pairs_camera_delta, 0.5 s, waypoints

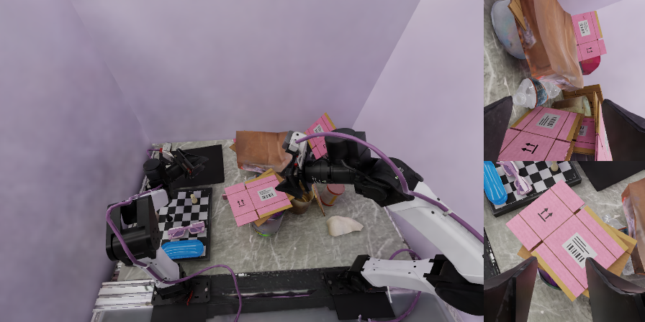R 111 53 556, -80 4 60, 37 -76 54, 48. L -163 7 811, 68 -55 48, 30 -39 -87, 88. Camera 826, -3 -63 -78

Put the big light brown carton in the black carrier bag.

R: position x=+208 y=-12 z=+4 rotation rx=+2.6 ry=+18.0 rz=+32.0 | L: position x=+98 y=-12 z=+94 rotation rx=-17.3 ry=+29.7 rz=+12.2 grip=+1
